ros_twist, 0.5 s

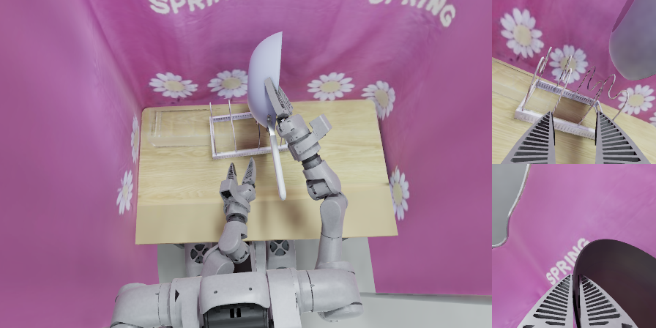R 559 -138 504, 84 40 37, 54 -49 -68, 8. L 440 -42 181, 91 -14 -39, 3 -91 41, 69. Camera 13 -29 1327, 35 -2 -94, -9 -100 -1

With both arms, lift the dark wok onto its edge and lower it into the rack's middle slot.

right_twist: {linear: {x: 0.004, y: 0.110, z: 0.003}, angular: {x: 0.01, y: 0.00, z: 0.24}}
right_gripper: {position: 0.000}
left_twist: {linear: {x: 0.020, y: 0.091, z: -0.036}, angular: {x: -0.17, y: 0.10, z: 0.27}}
left_gripper: {position: 0.070}
